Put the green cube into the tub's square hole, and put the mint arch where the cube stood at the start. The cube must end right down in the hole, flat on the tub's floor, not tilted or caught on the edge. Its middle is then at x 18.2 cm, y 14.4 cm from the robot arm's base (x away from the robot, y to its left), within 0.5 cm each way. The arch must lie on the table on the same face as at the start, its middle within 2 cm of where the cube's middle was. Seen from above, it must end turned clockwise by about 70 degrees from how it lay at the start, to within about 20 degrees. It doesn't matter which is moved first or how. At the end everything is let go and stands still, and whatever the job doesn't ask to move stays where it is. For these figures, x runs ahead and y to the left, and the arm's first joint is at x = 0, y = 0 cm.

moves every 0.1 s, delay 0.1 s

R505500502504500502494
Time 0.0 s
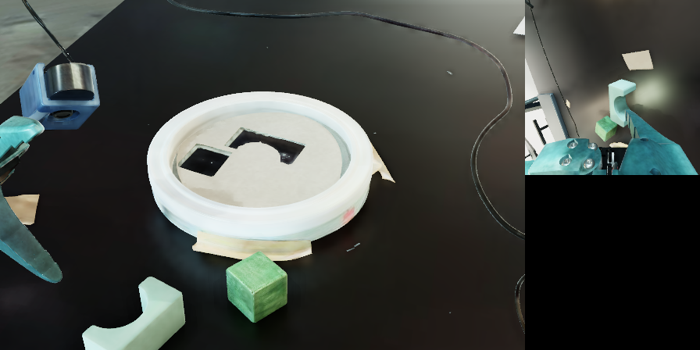C537 R470580329562570466445570545116

R509502504507499506494
R517505509514499512480
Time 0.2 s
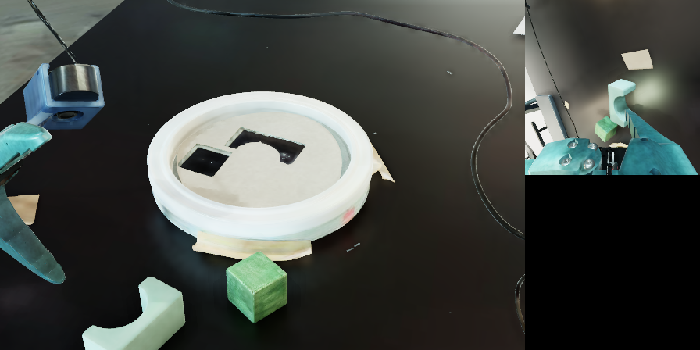C537 R471580329561573468443568547113

R524505512517501516483
R532506516520503522470
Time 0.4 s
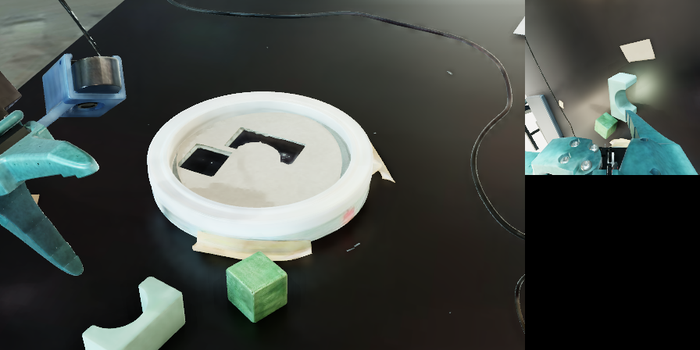C537 R474580330556579474440560553101

R538506518520506526479
R542507519519509529469
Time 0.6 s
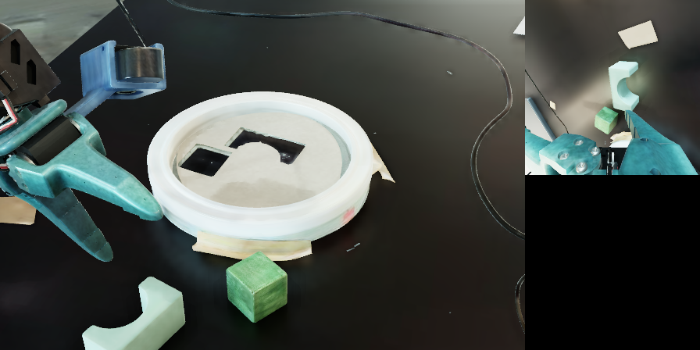C537 R479579332548586481437548560084

R543509520516512532480
R540513518512512530477
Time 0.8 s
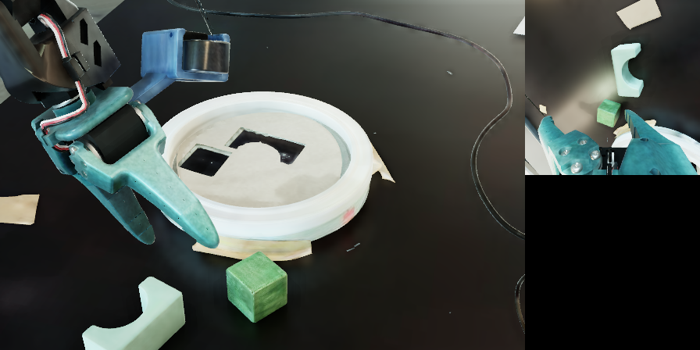C537 R485579334535593488435533568066

R535517517509512527486
R522519513505508520490
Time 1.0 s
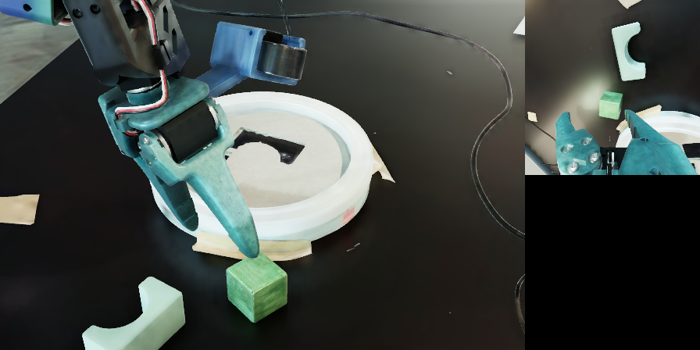C537 R492579337520598493436519575053

R512518508503504512500
R503511504501500505500
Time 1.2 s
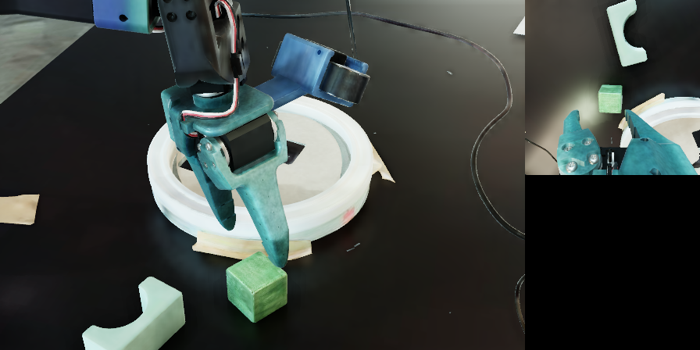C537 R496583339509599495439509579047

R499504501
R498503501
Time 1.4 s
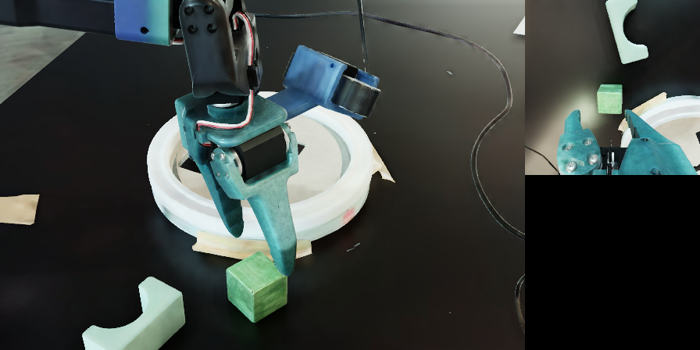C537 R497584339508600495439508579046

R498503502
R498503502
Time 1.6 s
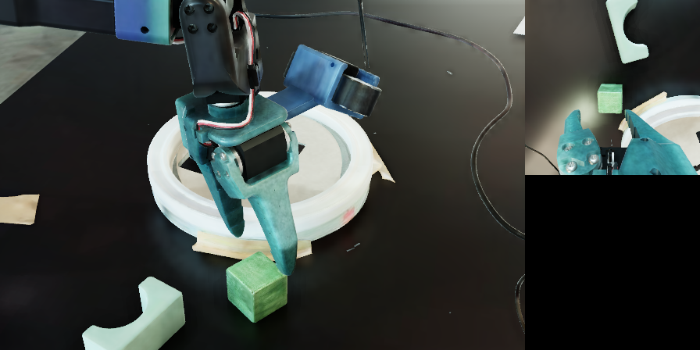C537 R497584339508600495439508579046

R498502501
R498502500
hold
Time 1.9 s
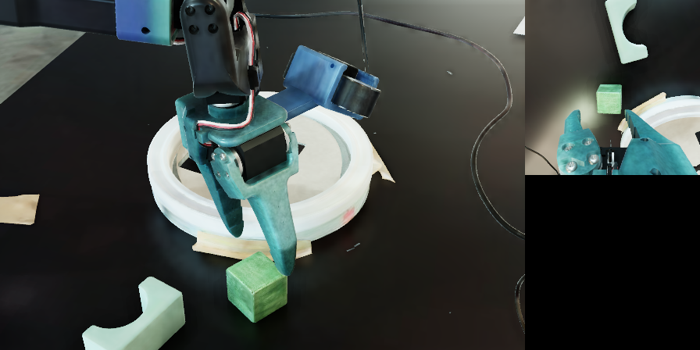C537 R496584339507600495439508579046

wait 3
R499507501
R499515501
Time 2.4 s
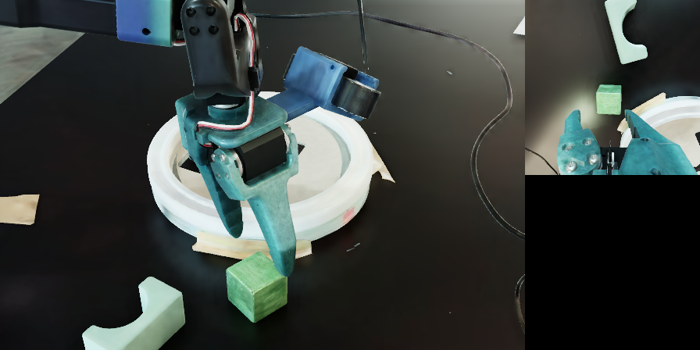C537 R496584339507600495439508579046

R499517500
R500515500
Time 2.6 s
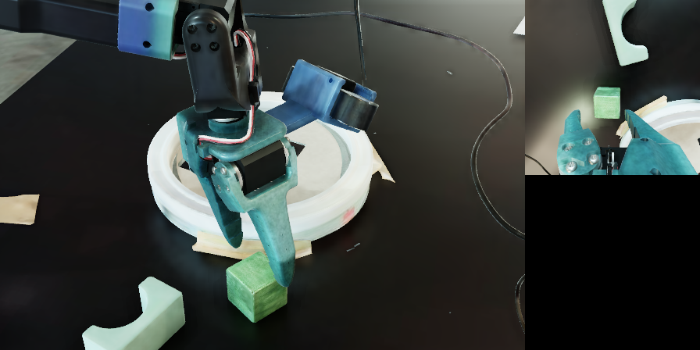C537 R496587339506600496438507578046

R501510498500500500492
R501507497500500500492
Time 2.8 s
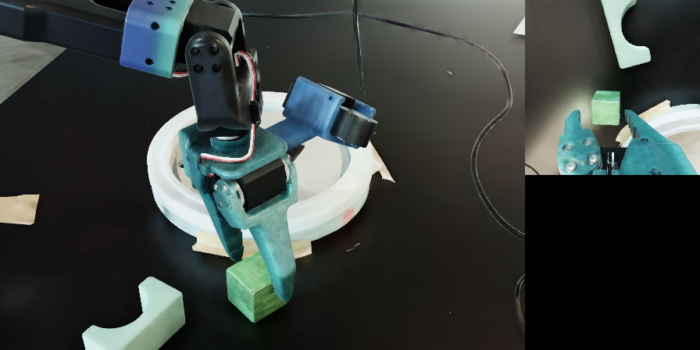C537 R496590339506600496438507578045

R501503498500500500469
R501502498500501500473
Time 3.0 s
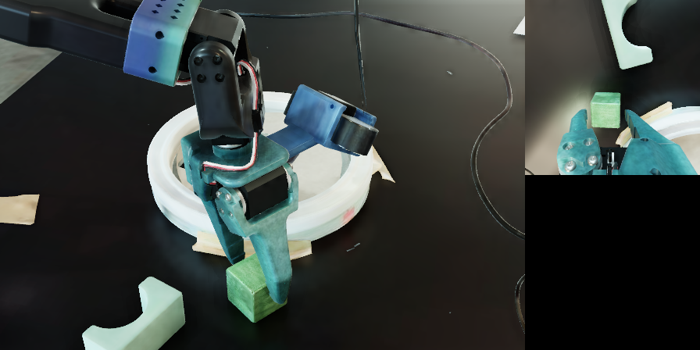C537 R496591339506600496438507578035

R501500498500501499482
R500501499500500500485
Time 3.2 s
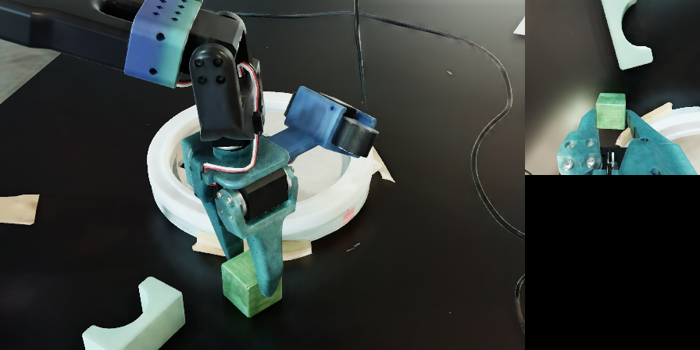C537 R496591339506600496438507578028

R500501498500501500485
R500501498500501500485
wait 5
R500490500
R500479500
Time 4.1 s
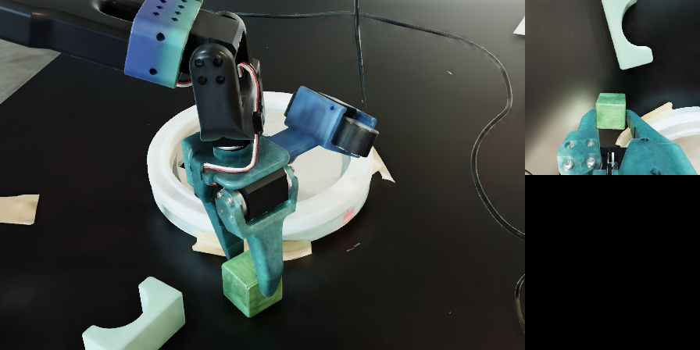C537 R496591339505600496438507578028

R497472513500495501490
R494469526500491501490
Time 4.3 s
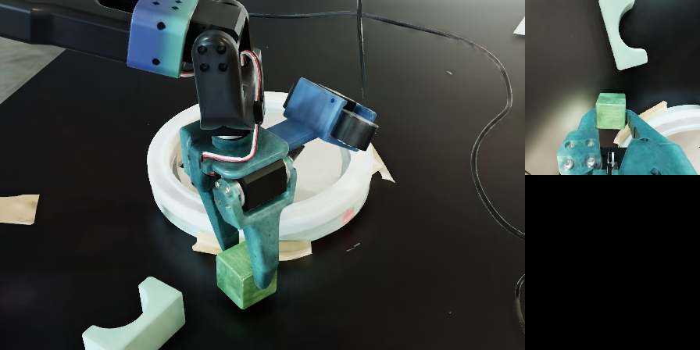C537 R495588340502600496438504578028

R487477551500480504490
R481486568500473506490
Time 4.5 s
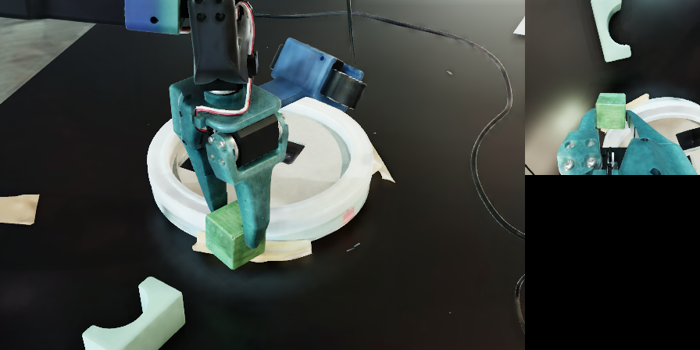C537 R493583346499600496431502572028

R480497567499472507490
R481504558498475507490
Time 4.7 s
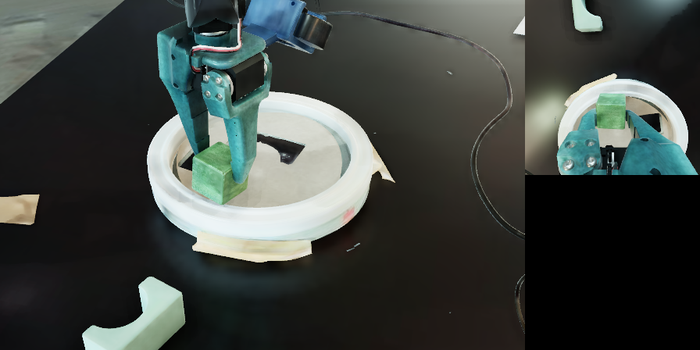C537 R490581360495600496418499558028

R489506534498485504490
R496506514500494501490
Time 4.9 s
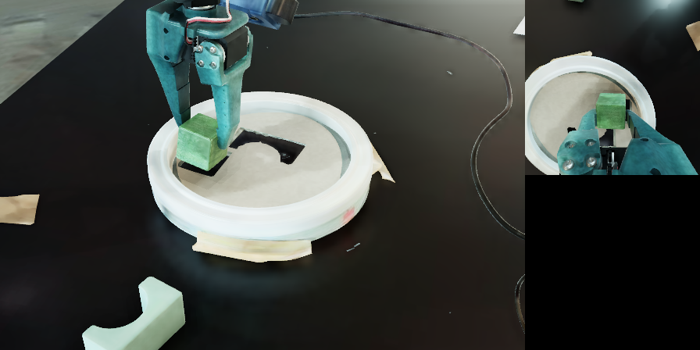C537 R486583370491599493411495545028

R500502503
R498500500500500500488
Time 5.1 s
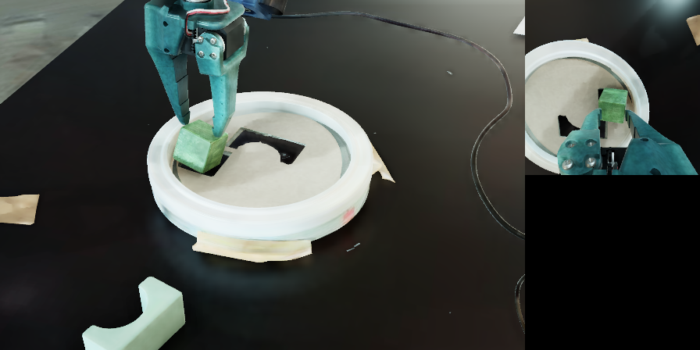C537 R487583372494600494409497542020

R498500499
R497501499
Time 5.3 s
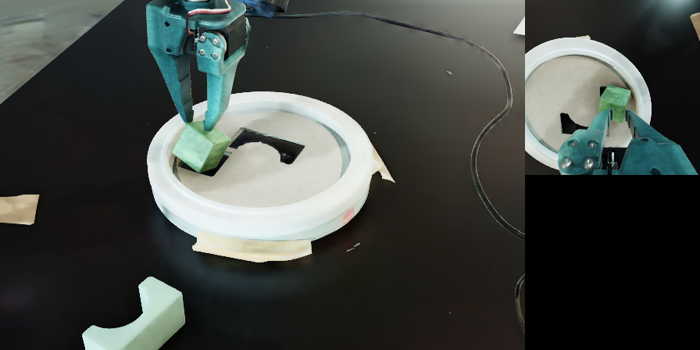C537 R487583373495600494409498542014

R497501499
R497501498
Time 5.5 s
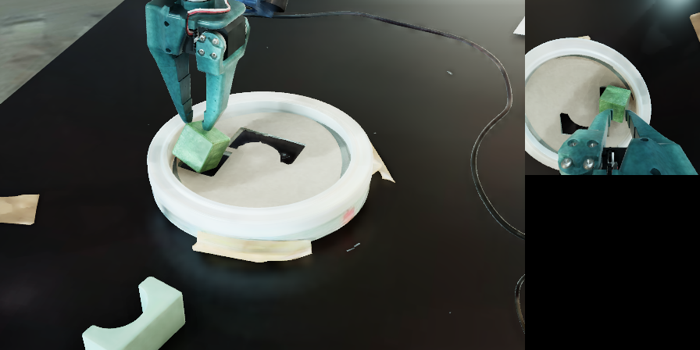C537 R487583373495600494409498542013

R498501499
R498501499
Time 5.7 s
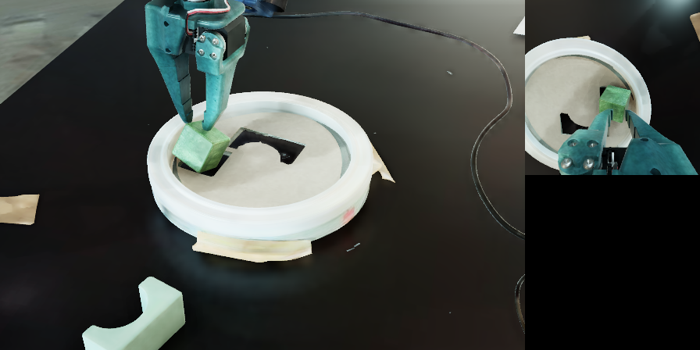C537 R487583373495600494409498542013

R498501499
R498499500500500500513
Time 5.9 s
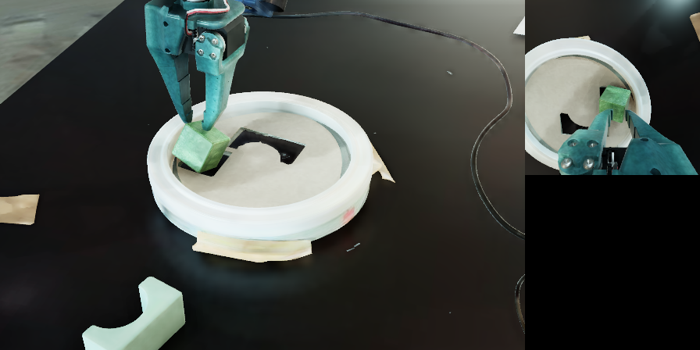C537 R487583373495600494409498542013

R498497500500500499513
R498492501502500497526
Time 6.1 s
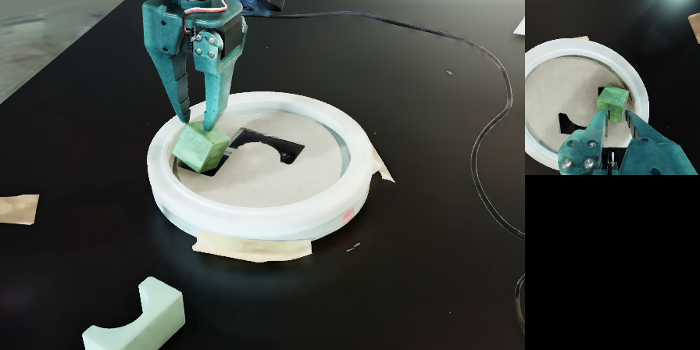C537 R486583373494600494409497541020

R499487502503500493519
R501486503504500492519
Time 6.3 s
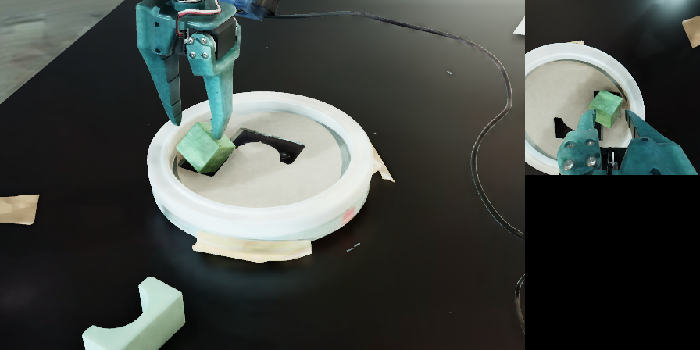C537 R484583372493599493409496542035

R503485504504500491510
R503490503503500493506
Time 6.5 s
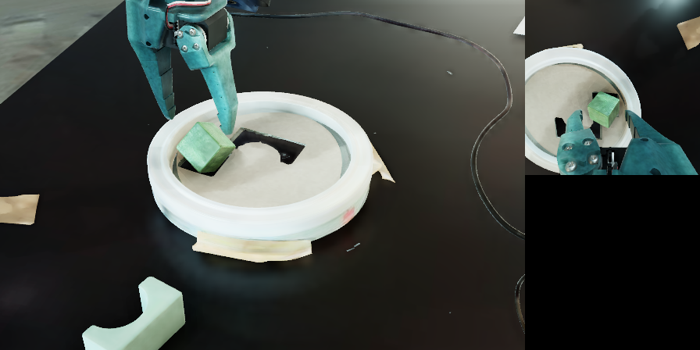C537 R484581372495600494410498543046

R503493503502500495500
R504494503502499496500
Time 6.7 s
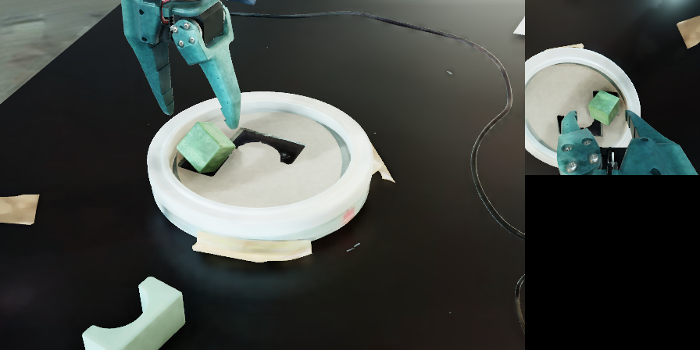C537 R484580372497600495410499543050

R504494503502499496500
R503495504502499496500
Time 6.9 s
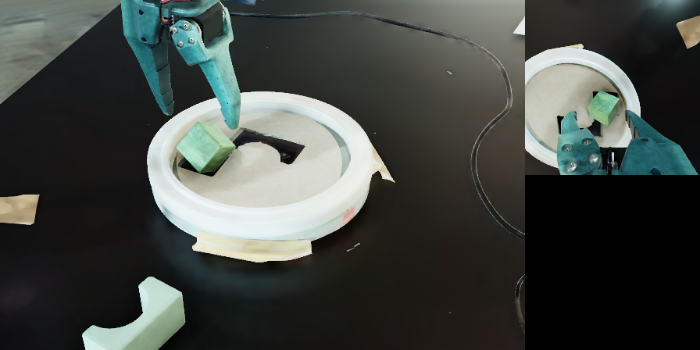C537 R484580372497600495410499543050

R504495503502499496500
R504495502502499497500
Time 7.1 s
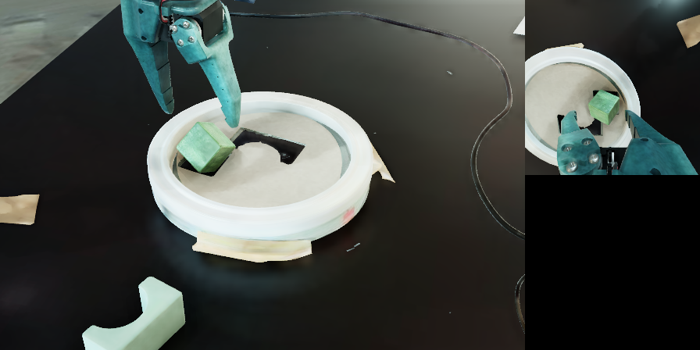C537 R484580372498600495410500543050

R502497502
hold
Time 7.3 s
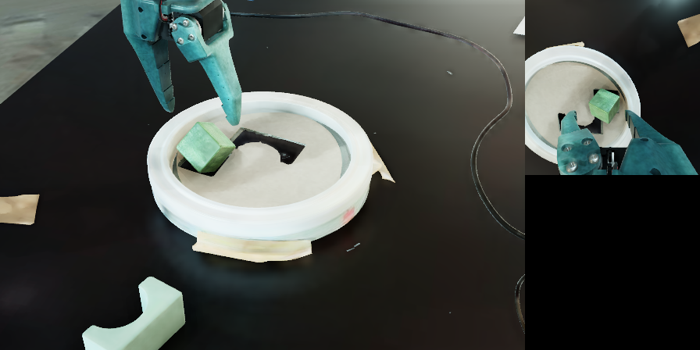C537 R484579372498600496410500543050

hold
hold
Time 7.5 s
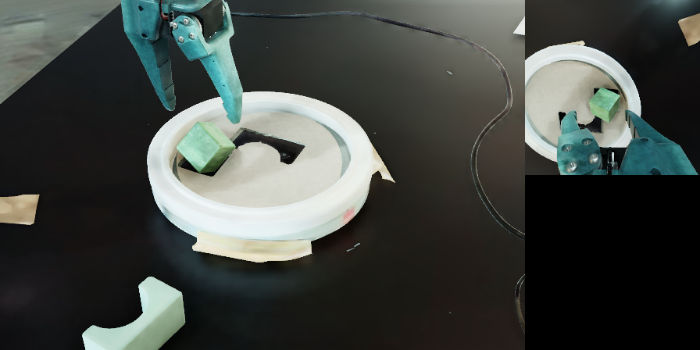C537 R484579372499600496410501543050

hold
hold
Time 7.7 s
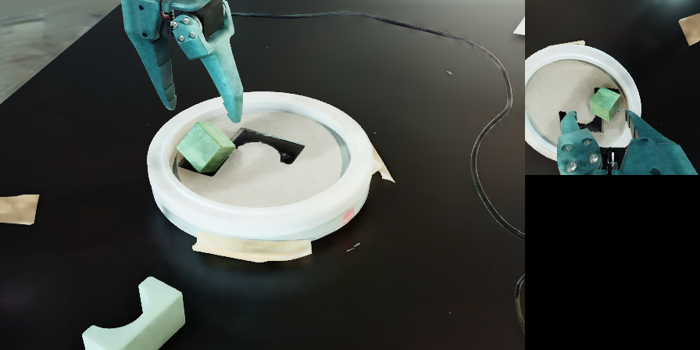C537 R484579372499600496410501543050

hold
R501501501500511501500
R501501502499521501500
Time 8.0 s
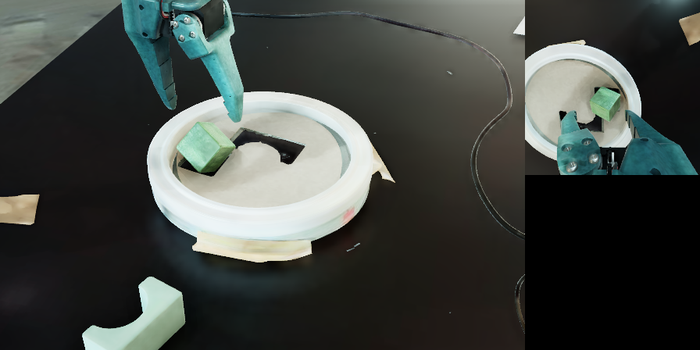C537 R485579372500600497411502546050

R502504503498532502500
R502507503497540503500
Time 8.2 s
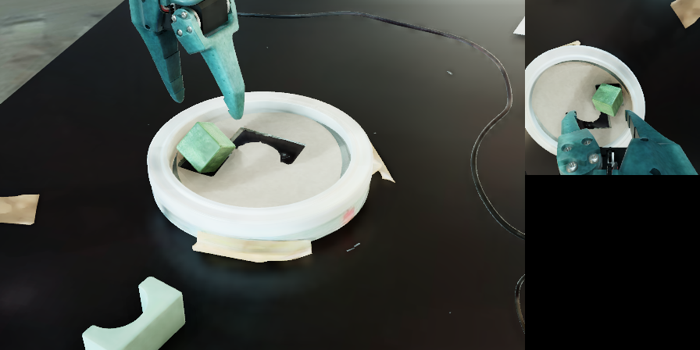C537 R485578373501600497422502562050

R502510504496541503506
R502512504496540502506
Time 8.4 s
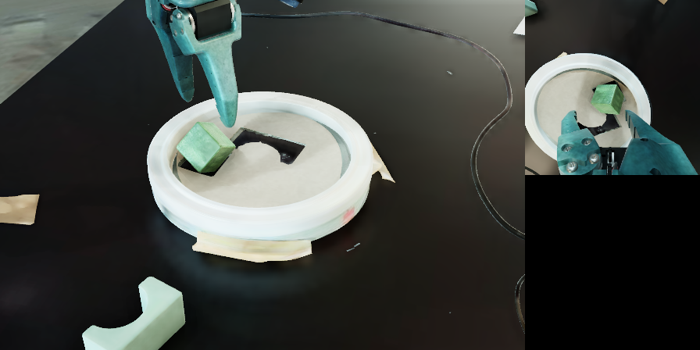C537 R486579374498600496444503583051

R501510502497529502500
R500508501497518502500
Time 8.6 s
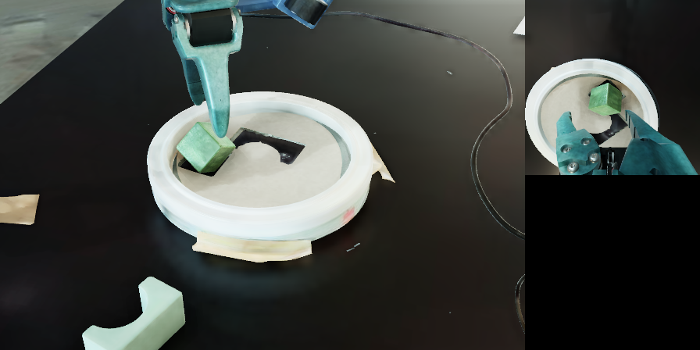C537 R487581375497600495468504595055

R500505500498509502500
R499504500
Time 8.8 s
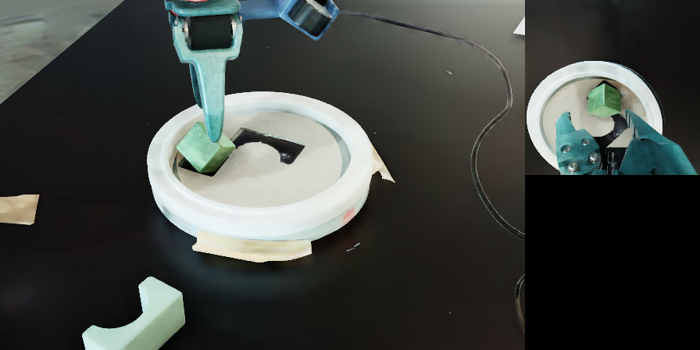C537 R487582375496600494478505598055

R499502500
R498503499
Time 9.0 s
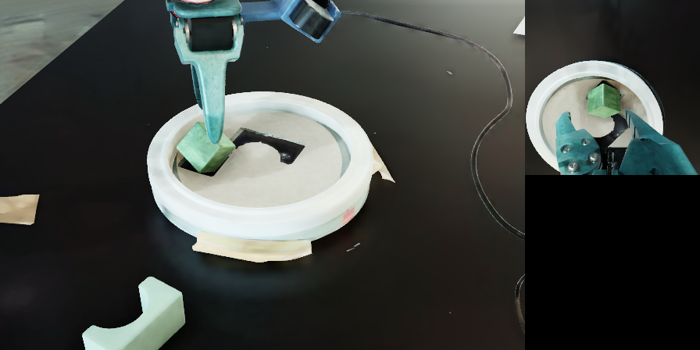C537 R487582375496600494479505598055

R498502499
R498502499
R499502499
hold
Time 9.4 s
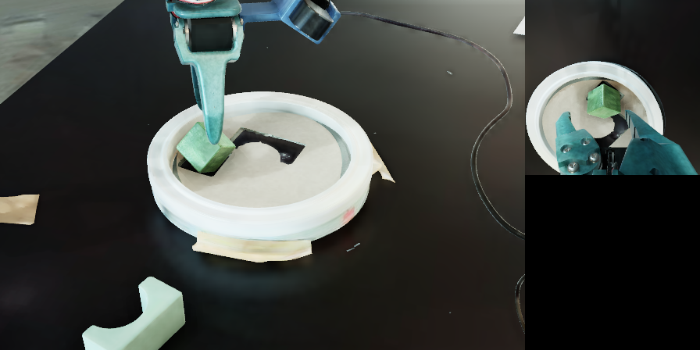C537 R487583375495600494479505598055

hold
hold
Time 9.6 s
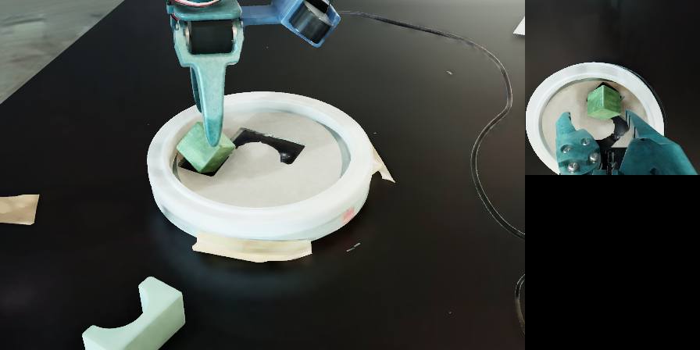C537 R487583375494600493479505598055

hold
R499505500
R499511499
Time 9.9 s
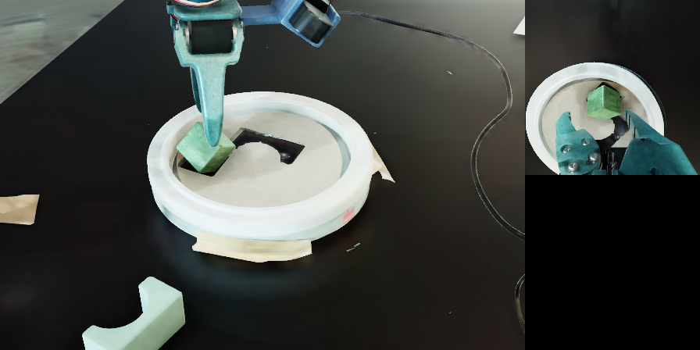C537 R487583375494600493480505598055

R500511499
R500509499
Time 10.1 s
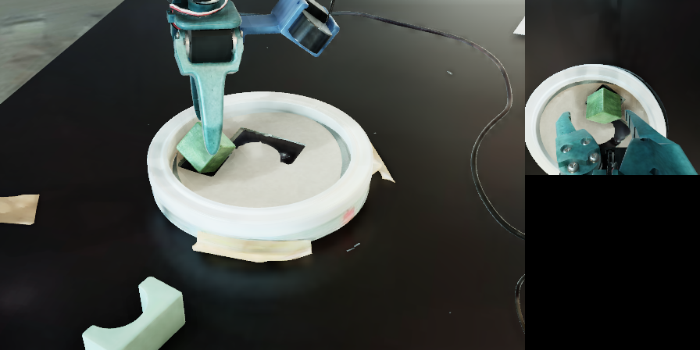C537 R487585375493600493480506598055

R501506497501499499491
R502503493501499499491
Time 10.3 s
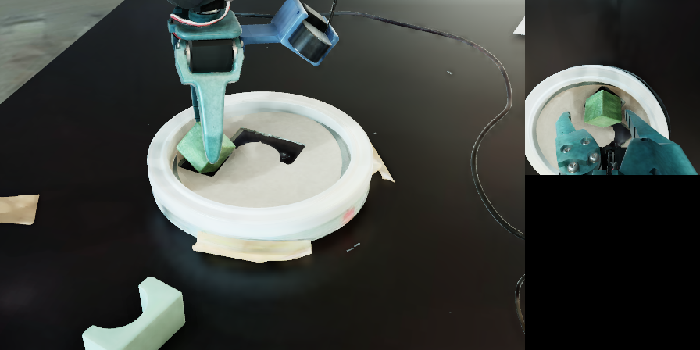C537 R486587375493599493480506598054

R502500495501500499460
R502499498501500499464
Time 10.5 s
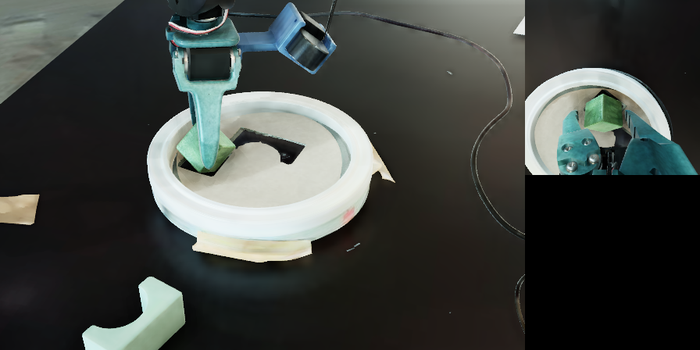C537 R486588374493599493479506598043

R503499499501501499475
R502499499500501499475
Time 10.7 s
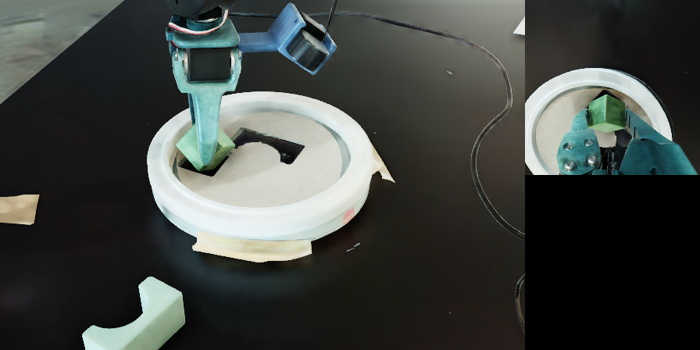C537 R486588374493599493479506598038

R502500499500500499475
R502500498
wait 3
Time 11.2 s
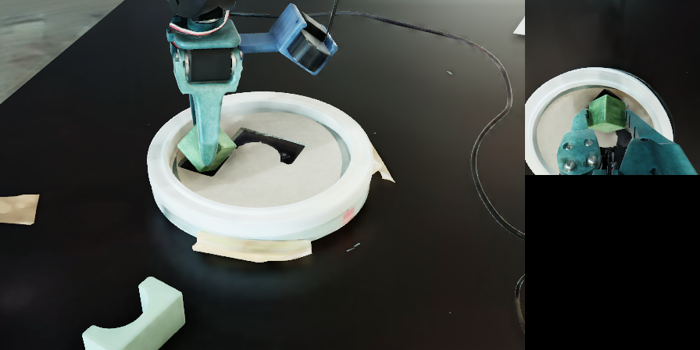C537 R486588374493599493479506598038

hold
R500497500501500499490
R500494500501500498490
R500492500504499492490
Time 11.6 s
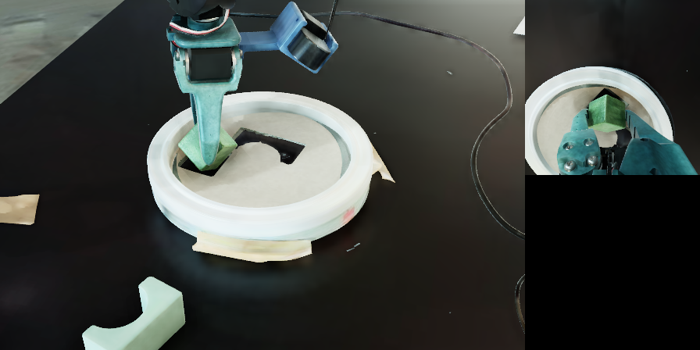C537 R487587374494600494479505598038

R499492499506498488490
R498493499508497484490
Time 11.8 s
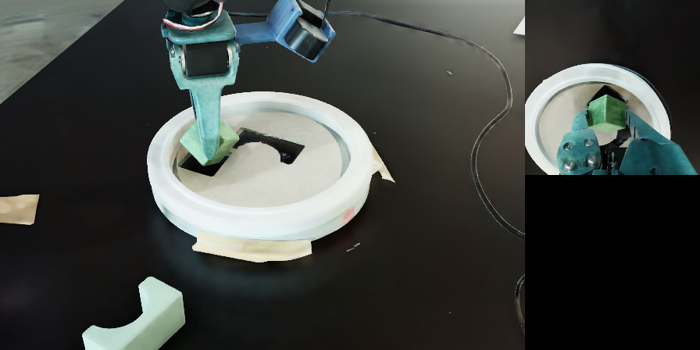C537 R487586374501600497479503598038

R497495499509496482490
R496497499508496482490
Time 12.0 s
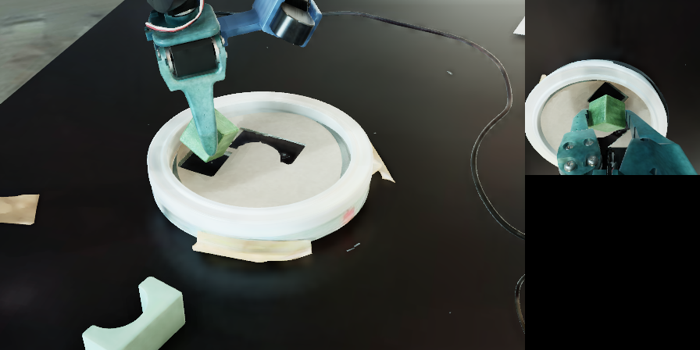C537 R487585374514599504477500597038

R497498500509496481490
R496500500507496484490
